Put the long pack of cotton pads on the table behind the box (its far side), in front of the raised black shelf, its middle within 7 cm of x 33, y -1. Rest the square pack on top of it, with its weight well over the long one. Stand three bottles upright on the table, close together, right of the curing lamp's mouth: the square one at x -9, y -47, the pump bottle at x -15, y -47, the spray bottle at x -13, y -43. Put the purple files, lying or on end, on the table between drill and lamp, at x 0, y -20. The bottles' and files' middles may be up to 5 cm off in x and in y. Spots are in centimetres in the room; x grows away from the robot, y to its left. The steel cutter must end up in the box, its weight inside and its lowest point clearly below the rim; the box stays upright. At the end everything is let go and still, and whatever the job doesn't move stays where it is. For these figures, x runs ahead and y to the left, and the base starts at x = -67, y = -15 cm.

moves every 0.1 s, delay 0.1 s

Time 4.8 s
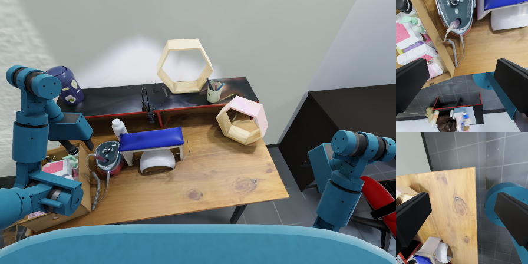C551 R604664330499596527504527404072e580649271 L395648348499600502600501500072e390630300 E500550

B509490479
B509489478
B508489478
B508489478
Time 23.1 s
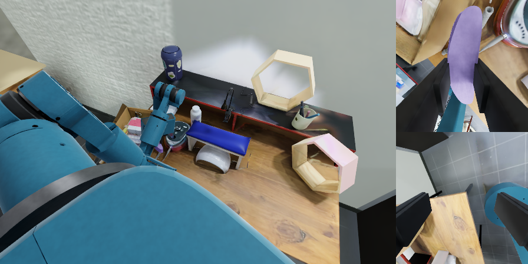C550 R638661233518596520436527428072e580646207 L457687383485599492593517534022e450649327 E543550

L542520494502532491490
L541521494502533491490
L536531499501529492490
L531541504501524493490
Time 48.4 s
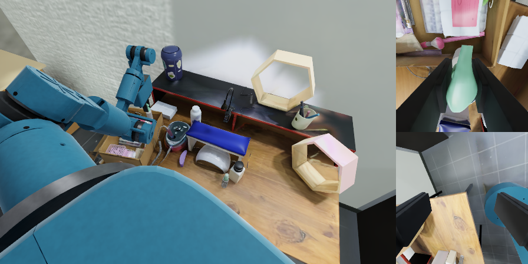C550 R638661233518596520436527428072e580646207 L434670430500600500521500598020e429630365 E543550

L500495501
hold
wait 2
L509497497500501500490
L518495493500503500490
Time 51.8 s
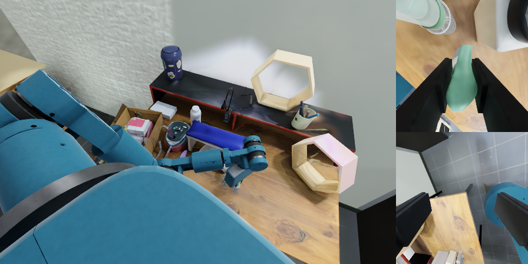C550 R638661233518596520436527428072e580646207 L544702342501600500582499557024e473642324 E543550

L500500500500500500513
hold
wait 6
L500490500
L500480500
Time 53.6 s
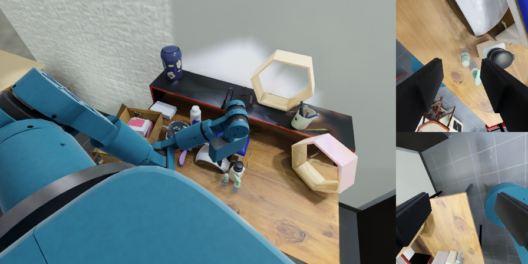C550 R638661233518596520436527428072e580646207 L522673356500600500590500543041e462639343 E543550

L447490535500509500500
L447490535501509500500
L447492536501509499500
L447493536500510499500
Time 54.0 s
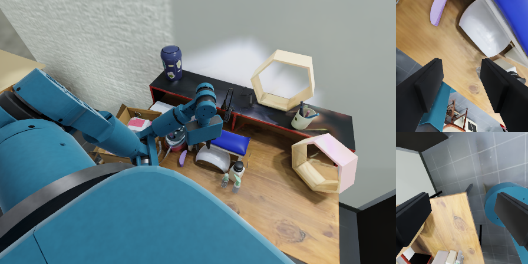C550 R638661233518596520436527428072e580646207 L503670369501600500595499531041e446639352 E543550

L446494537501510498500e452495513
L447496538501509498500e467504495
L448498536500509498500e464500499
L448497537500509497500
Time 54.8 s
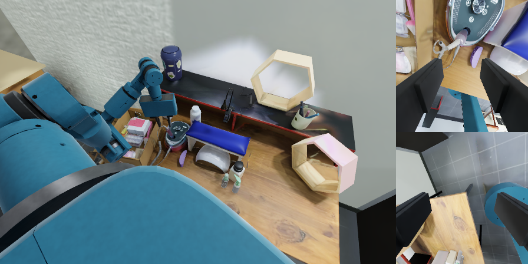C550 R638661233518596520436527428072e580646207 L459667401509600500600491499047e408633359 E543550

L448509537500506496519
L448511537500505496500
L449513537499504496500
L449514537499504496500
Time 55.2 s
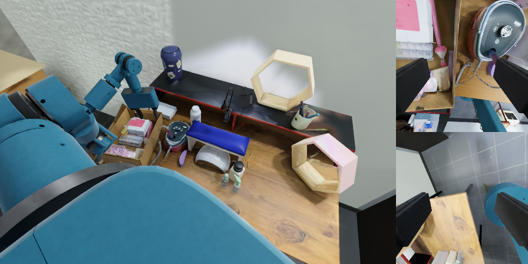C550 R638661233518596520436527428072e580646207 L438671417515599498598485488071e393627360 E543550

L449514537499505496500
L450514537499505496500e490479514
L460526528500503497500e498488510
L470539519500501498500
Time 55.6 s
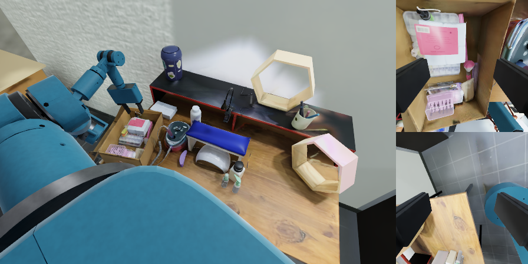C550 R638661233518596520436527428072e580646207 L417678433521598496596479480071e387619364 E543550

L482535507
L493524502
L498512500
L500503499
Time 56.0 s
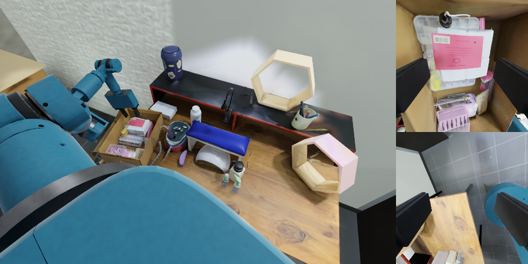C550 R638661233518596520436527428072e580646207 L410691436522598496595478480071e387618365 E543550

hold
hold
L500506500
L500513500
L501519500500501499500
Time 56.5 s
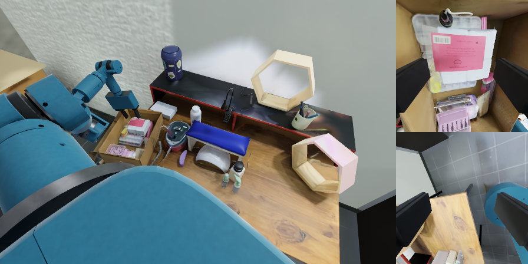C550 R638661233518596520436527428072e580646207 L410694437522598496595478480071e388619365 E543550

L501523500
L500521499
L501517499500501500500
L506509498
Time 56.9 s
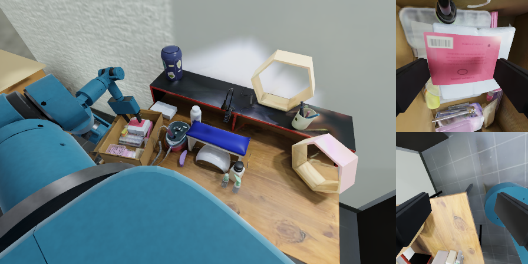C550 R638661233518596520436527428072e580646207 L410702437522597496595477479071e390620365 E543550

L512502497499500499500
L516500497499500498500
L517501497499500497500
L518501496499500495500
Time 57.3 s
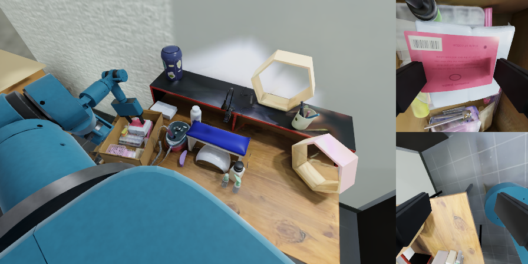C550 R638661233518596520436527428072e580646207 L416704435525597495594475478071e392622365 E543550

L519501496499500495500
L517500496499500495500
L517500496499500494500
L514500497499500494500
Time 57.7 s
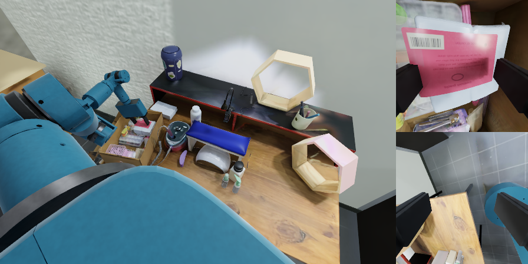C550 R638661233518596520436527428072e580646207 L423704433532594493592467479071e394623365 E543550

L511499497499500495500
L506499499
hold
hold
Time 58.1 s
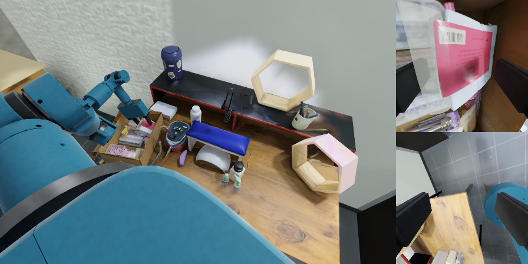C550 R638661233518596520436527428072e580646207 L426704433536593492590463479071e395624365 E543550

hold
hold
L499501500499500498500
L499502500499500496500
L498502501499500494500
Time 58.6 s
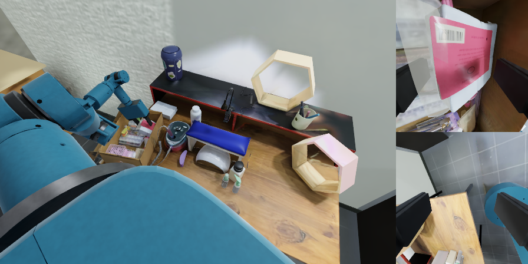C550 R638661233518596520436527428072e580646207 L426705432539591491589460479071e396623366 E543550

L497503501498500492500
L497502501498499493500
L498501501499499495500
L501500500499500496500
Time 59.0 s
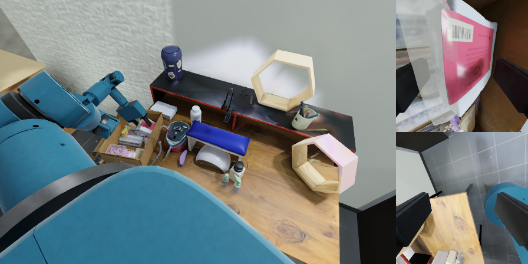C550 R638661233518596520436527428072e580646207 L425706432547587489585451480071e397620369 E543550

L504498500499500496500
L505496500499500495500
L505495499499500494500
L505492500499499494500
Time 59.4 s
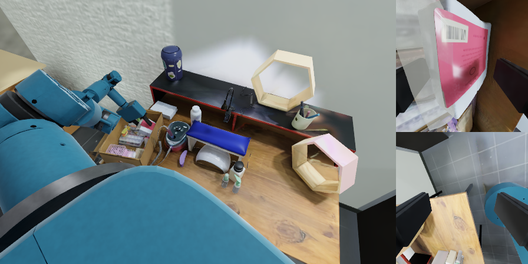C550 R638661233518596520436527428072e580646207 L427706432555583487581444481071e398616372 E543550

L505491500498499494500
L507495499499500496500e505491508
L510497500500500498500
L505500499500500499460e502500500
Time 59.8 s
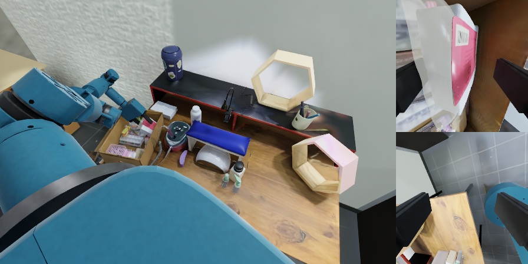C550 R638661233518596520436527428072e580646207 L430703432559579487577439482071e399614375 E543550

L501500499500500499460
L500499500500500500460
L500500500500500500475
L500500500500500500489
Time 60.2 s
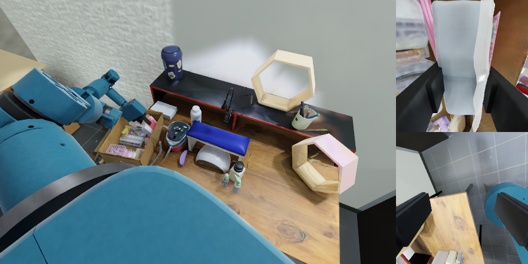C550 R638661233518596520436527428072e580646207 L430703432560579487577439482027e399615374 E543550

L500499500500500500494
L500499500500500500494
L500500500500500500494
L500500500500500500504
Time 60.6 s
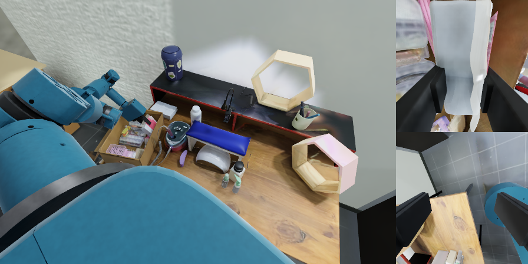C550 R638661233518596520436527428072e580646207 L430703432560579487577439482025e399615374 E543550

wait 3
L496491501
L493482502
L490471503500498501500
L487462504500496502500
L490451505500486508500
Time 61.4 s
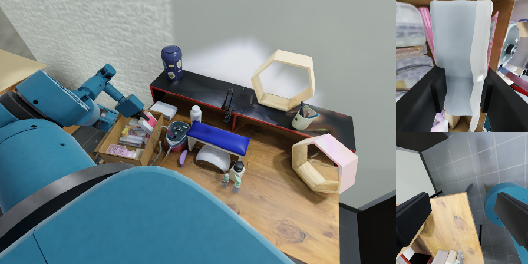C550 R638661233518596520436527428072e580646207 L428693432560579487577439484025e395617370 E543550

L494443507500476513500
L498451510502472511500
L501459516502469509500
L506476523500468505500
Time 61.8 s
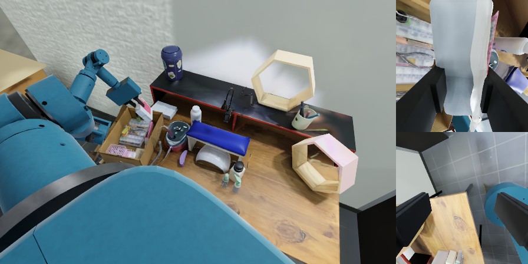C550 R638661233518596520436527428072e580646207 L426672437547588508586452516025e390625360 E543550

L509488530501468501500e529513501
L511494532501468499500e535513502
L513495533501467499500
L512496531501468499500
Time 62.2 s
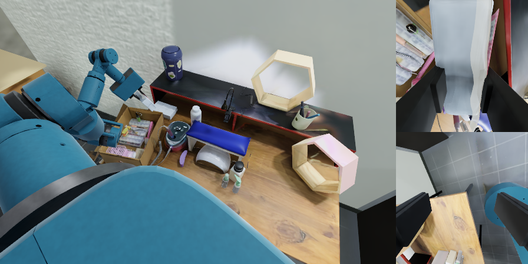C550 R638661233518596520436527428072e580646207 L428667450535589530568454557025e400630359 E543550

L512496530501469499500
L510497522500478499500
L508498514500487500500
L503499506500493500500
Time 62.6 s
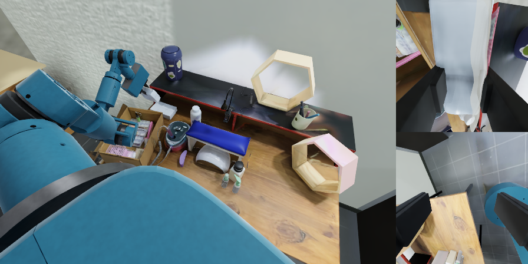C550 R638661232518596520436527428072e580646207 L432665461522588542541453578025e413632361 E543550

L502499501
hold
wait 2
L504508505
L508516510501500500500
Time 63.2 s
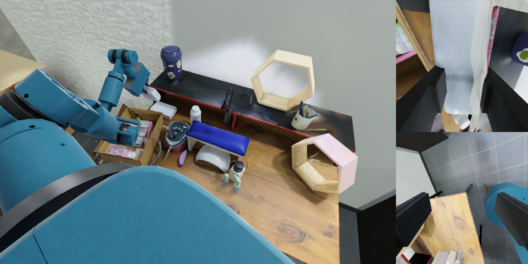C550 R638661233518596520436527428072e580646207 L433666462520588543538453580025e415632362 E543550

L515530517502501499500
L520541523503501499500
L519543523
L518541521501500499500
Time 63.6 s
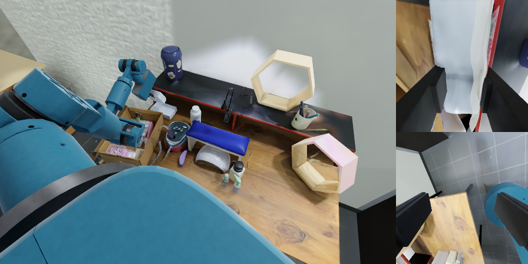C550 R638661233518596520436527428072e580646207 L439680471522586546537449578025e419632363 E543550

L513532517
L508526511
L506519509
L504516508
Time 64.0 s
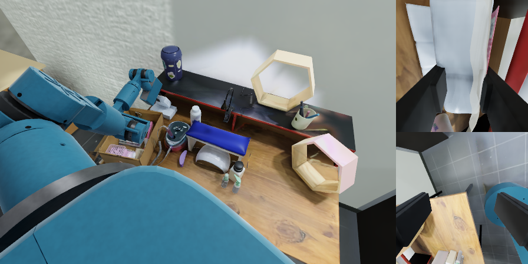C550 R638661232518596520436527428072e580646207 L444693477522586547537448577025e423629366 E543550

L502510504499500501514
L500505499498500501514
L499505498497500501515
L499507498496500502509
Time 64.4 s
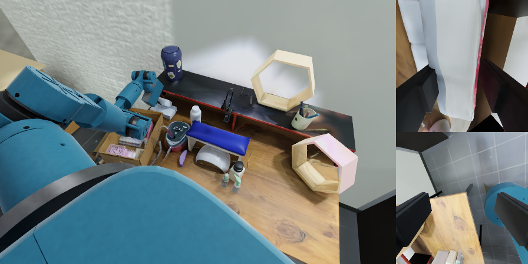C550 R638661233518596520436527428072e580646207 L444698478521587545538450578040e424626369 E543550

L499506498496500502512
L499506498495500502509
L498507498495500502511
L499506498496500502509
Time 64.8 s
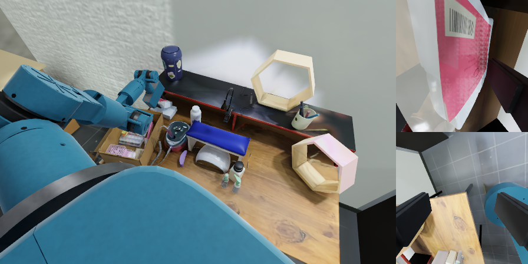C550 R638661232518596520436527428072e580646207 L444702477518591538539458582060e426622373 E543550

L499504498497500502512
L499503499497500502509
hold
hold
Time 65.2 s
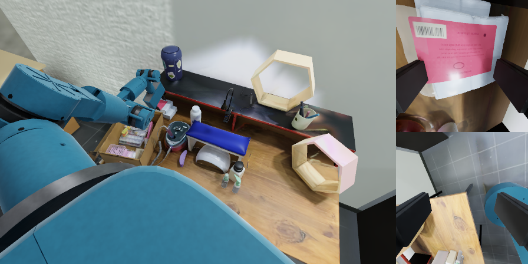C550 R638661232518596520436527428072e580646207 L444704476516593534540463583071e427619376 E543550

hold
hold
L499493498
L498488495
L497482492
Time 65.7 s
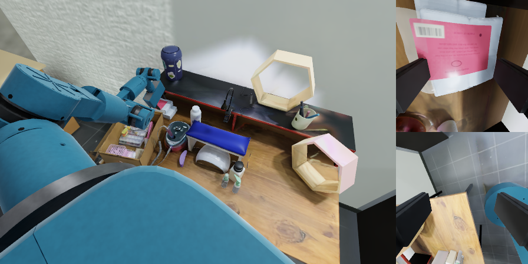C550 R638661232518596520436527428072e580646207 L444701476516593534541462583071e427620375 E543550

L496478490
L493467485495500502500
L490458480491500504500
L491453482492500504500
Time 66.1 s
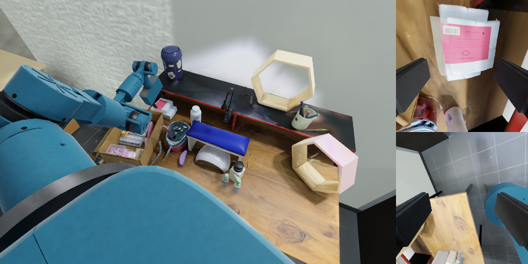C550 R638661232518596520436527428072e580646207 L441690469514595528541469585071e425623373 E543550

L491454482493500503500
L493466488496500502500
L496479494
L498491497
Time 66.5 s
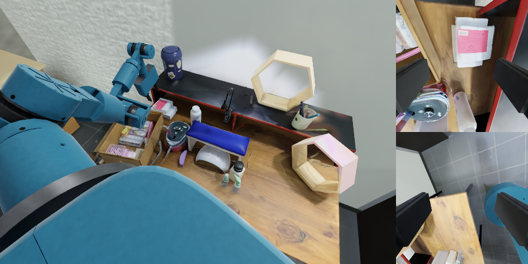C550 R638661232518596520436527428072e580646207 L438673462510598520543478588071e423619375 E543550

L500498499
hold
hold
hold
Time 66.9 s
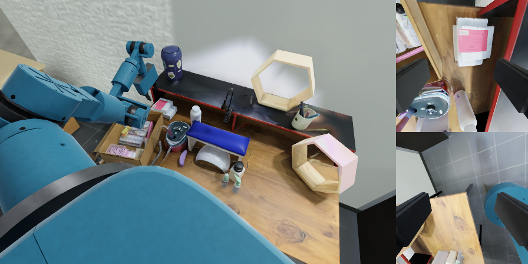C550 R638661232518596520436527428072e580646207 L438673462510597520543478588071e423619375 E543550

hold
hold
hold
hold
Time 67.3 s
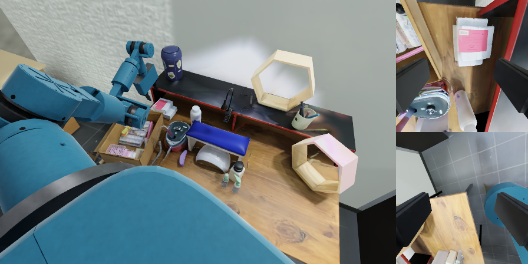C550 R638661232518596520436527428072e580646207 L438673462510597520543478588071e423619375 E543550

hold
hold
hold
hold
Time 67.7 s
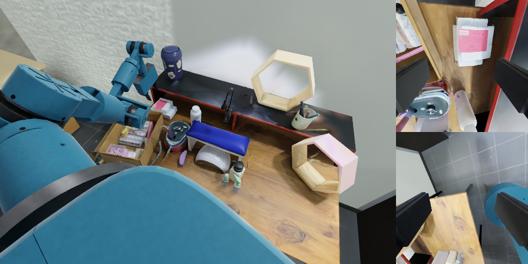C550 R638661232518596520436527428072e580646207 L438673462510597520543478588071e423619375 E543550

hold
hold
hold
hold
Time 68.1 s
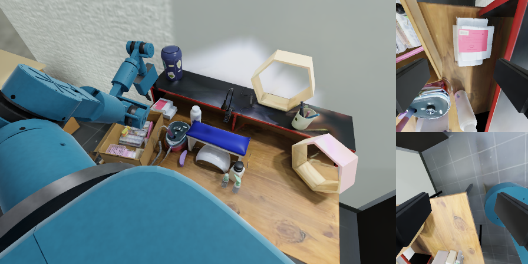C550 R638661232518596520436527428072e580646207 L438673462510597520543478588071e423619375 E543550

done
